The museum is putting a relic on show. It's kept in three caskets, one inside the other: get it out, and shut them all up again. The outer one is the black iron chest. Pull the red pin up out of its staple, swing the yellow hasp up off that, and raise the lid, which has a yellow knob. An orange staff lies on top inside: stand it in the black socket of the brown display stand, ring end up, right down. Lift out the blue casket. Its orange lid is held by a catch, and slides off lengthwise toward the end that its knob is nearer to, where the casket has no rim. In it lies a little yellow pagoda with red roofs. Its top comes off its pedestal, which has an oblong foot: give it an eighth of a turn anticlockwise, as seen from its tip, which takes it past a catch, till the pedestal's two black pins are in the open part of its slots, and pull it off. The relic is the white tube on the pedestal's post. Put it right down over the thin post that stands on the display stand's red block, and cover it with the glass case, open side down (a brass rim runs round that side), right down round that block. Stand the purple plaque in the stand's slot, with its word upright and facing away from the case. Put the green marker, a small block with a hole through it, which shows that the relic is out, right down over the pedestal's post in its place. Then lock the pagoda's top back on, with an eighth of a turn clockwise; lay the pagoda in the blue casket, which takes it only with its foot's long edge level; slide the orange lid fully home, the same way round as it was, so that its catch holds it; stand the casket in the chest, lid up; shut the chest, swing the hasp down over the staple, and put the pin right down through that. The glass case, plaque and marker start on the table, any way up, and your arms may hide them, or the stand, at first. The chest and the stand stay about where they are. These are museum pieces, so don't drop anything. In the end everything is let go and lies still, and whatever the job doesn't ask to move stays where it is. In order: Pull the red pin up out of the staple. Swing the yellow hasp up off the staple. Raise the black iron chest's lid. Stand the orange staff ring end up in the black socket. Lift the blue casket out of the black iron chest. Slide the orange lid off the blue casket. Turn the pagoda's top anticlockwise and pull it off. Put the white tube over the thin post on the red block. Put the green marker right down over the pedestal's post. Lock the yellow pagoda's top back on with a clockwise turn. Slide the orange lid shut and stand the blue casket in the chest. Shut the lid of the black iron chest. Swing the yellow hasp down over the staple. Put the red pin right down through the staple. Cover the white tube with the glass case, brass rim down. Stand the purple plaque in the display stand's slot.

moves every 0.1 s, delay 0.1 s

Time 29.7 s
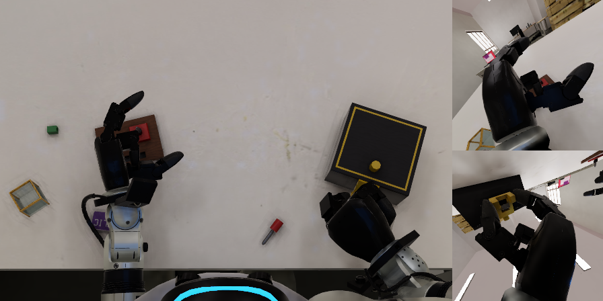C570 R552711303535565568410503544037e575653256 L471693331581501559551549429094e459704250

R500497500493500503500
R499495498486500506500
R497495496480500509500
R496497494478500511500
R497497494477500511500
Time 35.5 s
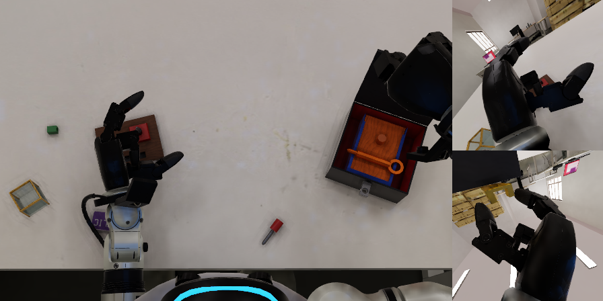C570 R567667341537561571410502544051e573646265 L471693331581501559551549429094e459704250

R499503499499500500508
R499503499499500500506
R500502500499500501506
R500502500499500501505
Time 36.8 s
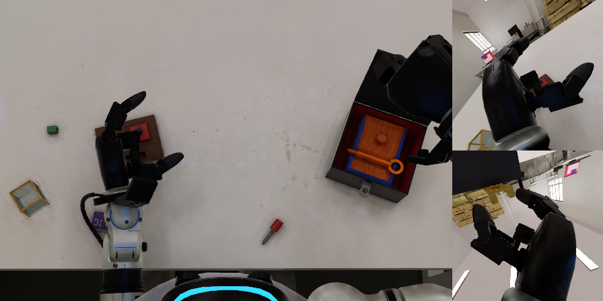C570 R567666339538561569411504545056e573645263 L471694330583504556547547425093e458704251

R489493478498510509500 L503497499487516498491
R494501481497514512496 L504497499487517498487
R495505483496515513500 L504497499487517498490
R497510485496517513500 L504497499487517498487
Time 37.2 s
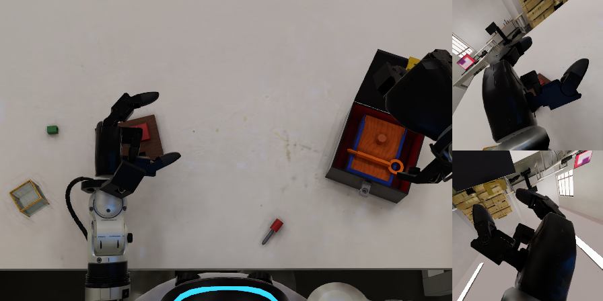C570 R564663331540566563417497556056e573641254 L473693330592512536530535411082e452703254

R498512486496517513500 L503497499486517498491
R500513487496518513495 L503497499486517498488
R501514487495518512495 L503497499486516498491
R501515488495518512494 L503499499486516498488
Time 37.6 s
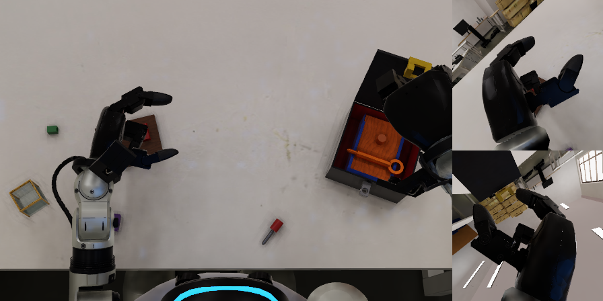C570 R564666326541575551432488572055e572638250 L475692330598516514510520403069e447701260

R501516488495518512495 L503499499486516498490
R502517489496518512493 L502499500486517498487
R503517490496518512495 L503499500486517498490
R503518491495518511494 L503499499485517498487
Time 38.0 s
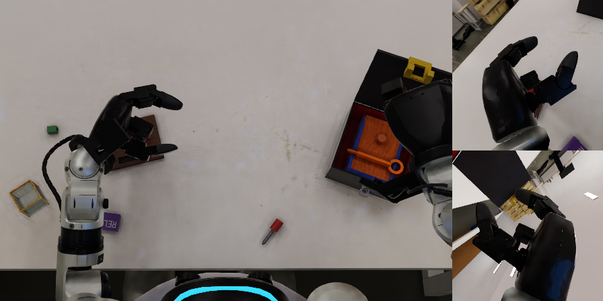C570 R563671322539584539451483585048e571638248 L476692330598517491490504401056e443697267

R503519491495518511495 L503498499485516498491
R502521492495518511493 L502497500486516498488
R502521493495518511495 L502497500486516498491
R502521494495518511494 L502497500486516498487
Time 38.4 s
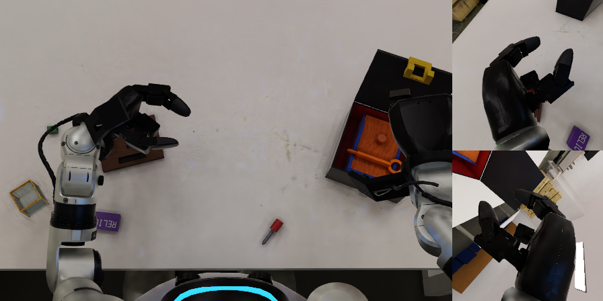C570 R564677320532591526473482595042e572639250 L478692329594514468470488405044e441692275

R503521494496519511495 L502497500486516498490
R504523495496519511493 L502496500486516498487
R504523496496518510495 L502495501486516498491
R504524497496518510494 L502495501487516498494
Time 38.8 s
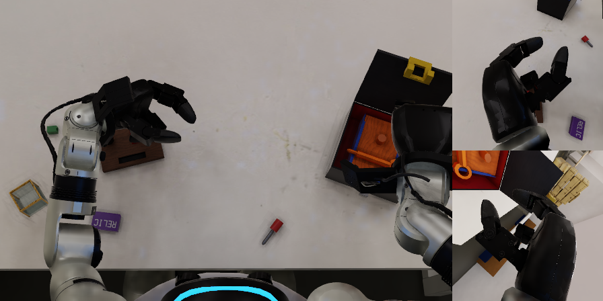C570 R563684318522596515497486599035e573643256 L480692329585507448451473417031e441686283

R504524498496518510495 L502495501487516498500
R506524500496518510493 L501496501491510498500
R506520502497516509495 L498497502496504498500
R505514502499513506500 L497497502
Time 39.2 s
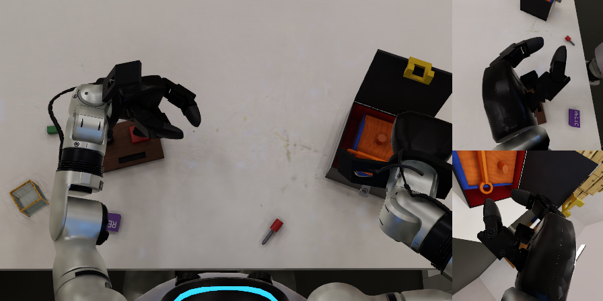C570 R563693318510599505519494598029e574647262 L481692328575498434438463431028e444680289

R504511503499510504500 L499494503
R503509503500507503500 L499493503
R503508504500505502500 L500493503
R503507504500505501500 L499495502
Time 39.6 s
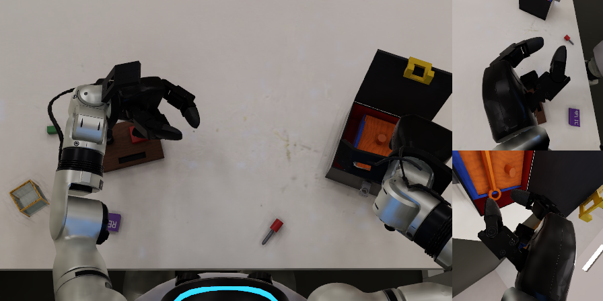C570 R564698318503600501530498595028e573651265 L481692328574498433437463432028e444680290

R502506505501504501500 L499496502
R503506504501504501500 L499498501
R503506504501504501500
R502503504
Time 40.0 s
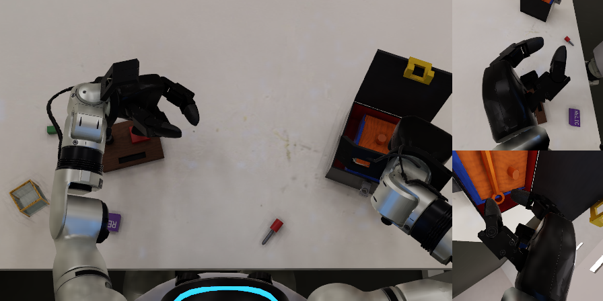C570 R564701319500600499536501593028e573653267 L481691329575497434437464431028e445679290

R502501502
R503499502
R502499502
R502499502
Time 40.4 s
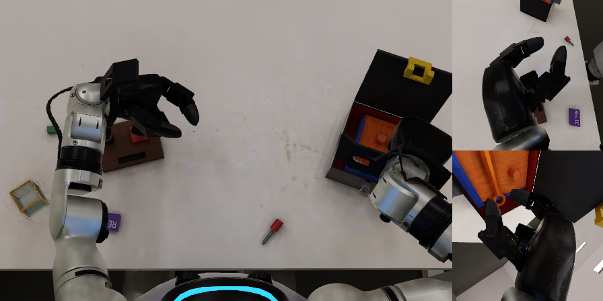C570 R564702319499600499538501593028e573654267 L481691329575497434437464431028e444679290

R501499502
R501499502
R501499501
hold
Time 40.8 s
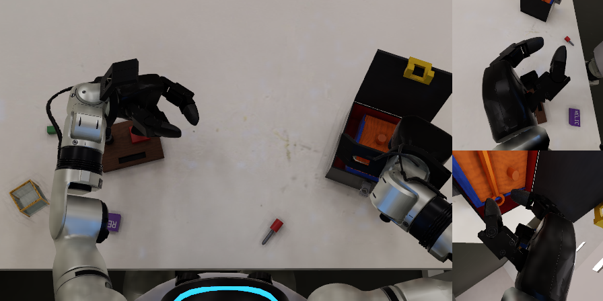C570 R564702319500600500537500593028e573654267 L481691329575498434437464431028e444679290

hold
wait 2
R500505501
R500510502
R499512502500499500500
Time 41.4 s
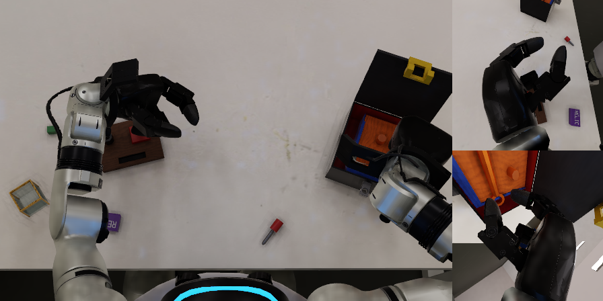C570 R564703320500600500537500593028e573654267 L481691329575497434437464431028e444679290

R500508501
R500507500
R500507500
R499508500
